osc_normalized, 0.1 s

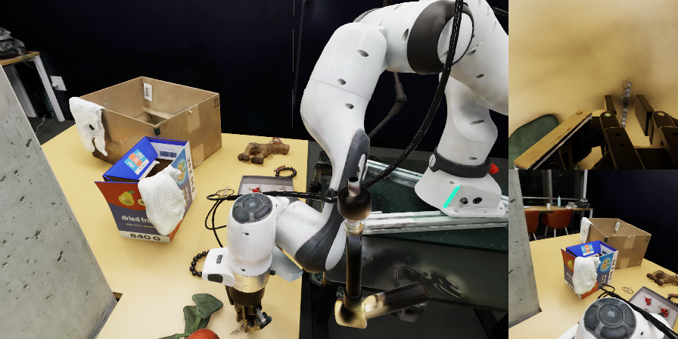R 496 422 17, 4 5 -100, -77 64 0, 26. Camera 404 752 683, 17 -80 -57, -98 -21 0

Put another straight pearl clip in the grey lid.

[0.000, -0.002, -0.002, 0.000, 0.000, 0.000, 0.42]
